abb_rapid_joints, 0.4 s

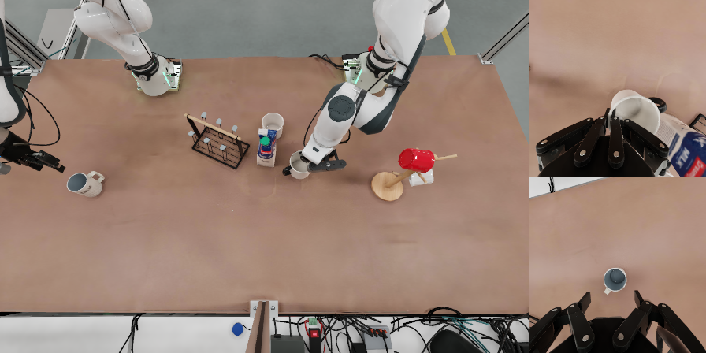R joints 12 8 -36 -126 19 135 -30, 525 -731 200, 13 8 -99, -10 -99 -10, 88. L joints -37 18 1 -125 -2 144 -39, 459 202 102, -1 -4 -100, 11 -99 4, 8. Camera 823 31 938, -34 -2 -94, 0 100 -2
T_ROB_R: MoveAbsJ [12.0,7.8,-36.4,-125.9,18.5,134.9,-30.1], vmax, fine, tool0;
T_ROB_R: g_MoveTo 88.1;
T_ROB_L: MoveAbsJ [-37.2,18.1,1.1,-125.4,-2.5,144.0,-39.3], vmax, fine, tool0;
T_ROB_L: g_MoveTo 8.3;

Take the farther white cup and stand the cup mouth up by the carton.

T_ROB_R: MoveAbsJ [11.3,20.8,-35.9,-118.6,17.7,133.5,-25.9], vmax, fine, tool0;
T_ROB_R: g_MoveTo 88.6;
T_ROB_L: MoveAbsJ [-38.2,18.8,1.9,-125.3,-2.0,144.2,-39.9], vmax, fine, tool0;
T_ROB_L: g_MoveTo 0.0;
